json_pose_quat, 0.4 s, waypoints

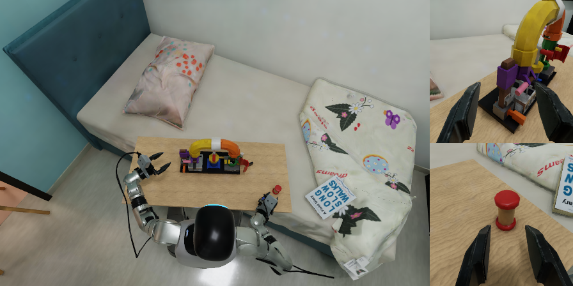R 226 -293 135, 80 -55 -26, -56 -83 0, 38. L 329 221 264, 67 -74 0, -74 -67 0, 61. Camera -105 -14 1226, 48 1 -87, 6 -100 2
{"right": {"position": [0.226, -0.293, 0.135], "rotation": [0.181, 0.757, -0.234, 0.583], "gripper": 0.038}, "left": {"position": [0.329, 0.221, 0.264], "rotation": [0.287, 0.647, -0.287, 0.645], "gripper": 0.061}}

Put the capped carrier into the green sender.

{"right": {"position": [0.257, -0.314, 0.125], "rotation": [0.176, 0.758, -0.231, 0.585], "gripper": 0.039}, "left": {"rotation": [0.287, 0.646, -0.287, 0.646], "gripper": 0.060}}
